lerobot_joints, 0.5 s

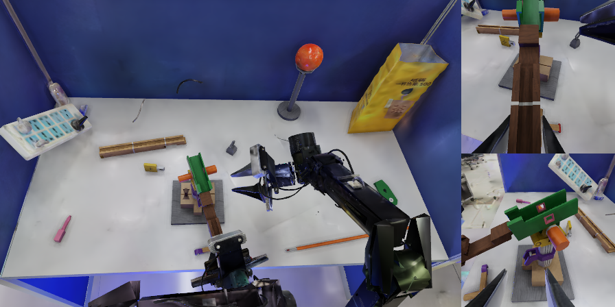R joints 11 101 71 -34 -68 -65, 349 -83 171, 0 94 -34, 100 0 0, 37. L joints -84 123 96 -81 -64 -111, 207 -40 136, 86 25 -45, 29 -96 1, 26. Camera -2 9 853, 54 -10 -84, -6 -99 8
{"right_j1.pos": 10.6, "right_j2.pos": 101.1, "right_j3.pos": 70.9, "right_j4.pos": -34.2, "right_j5.pos": -67.7, "right_j6.pos": -64.9, "right_grip.pos": 42, "left_j1.pos": -83.5, "left_j2.pos": 122.7, "left_j3.pos": 96.1, "left_j4.pos": -80.7, "left_j5.pos": -64.4, "left_j6.pos": -110.9, "left_grip.pos": 30}

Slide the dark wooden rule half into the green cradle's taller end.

{"right_j1.pos": 10.6, "right_j2.pos": 101.1, "right_j3.pos": 70.9, "right_j4.pos": -34.2, "right_j5.pos": -67.7, "right_j6.pos": -64.9, "right_grip.pos": 42, "left_j1.pos": -82.4, "left_j2.pos": 121.4, "left_j3.pos": 95.2, "left_j4.pos": -78.6, "left_j5.pos": -64.8, "left_j6.pos": -108.0, "left_grip.pos": 17}
